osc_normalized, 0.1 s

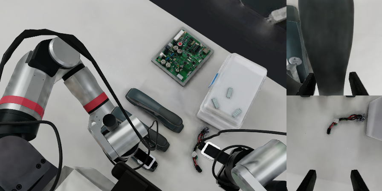R 304 -204 201, 0 0 -100, 100 1 0, 59. L 190 93 68, 0 0 -100, -100 -2 0, 54. Camera 142 -11 1090, 22 16 -96, 58 -81 0

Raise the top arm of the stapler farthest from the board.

[0.000, 0.000, 0.000, 0.000, 0.000, 0.000, -0.40, 0.000, -0.001, -0.002, 0.000, 0.004, -0.008, -0.40]
